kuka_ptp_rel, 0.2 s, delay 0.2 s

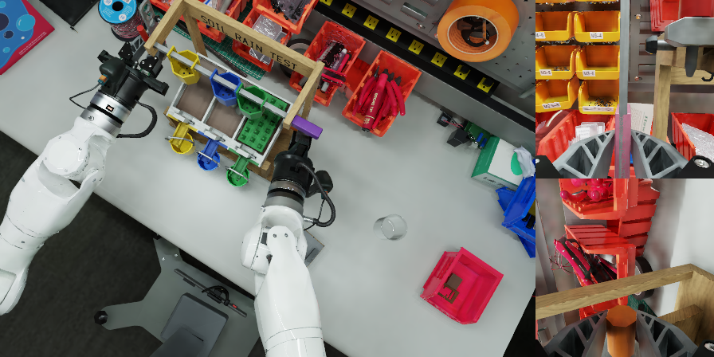R joints 20 -70 -44 -75 -131 -22 10, 737 -46 145, 89 23 -39, -40 1 -92, 21. L joints -130 57 113 -80 -42 17 13, 751 283 219, 100 -3 0, -3 -100 0, 10. Camera 488 -102 921, 16 8 -98, 47 -88 0

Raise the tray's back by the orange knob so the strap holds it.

R: PTP_REL {A1 -0.03, A2 -0.03, A3 -0.83, A4 -1.32, A5 0.33, A6 -0.75, A7 3.86}
R: GRIP(17.7)
L: GRIP(0.0)
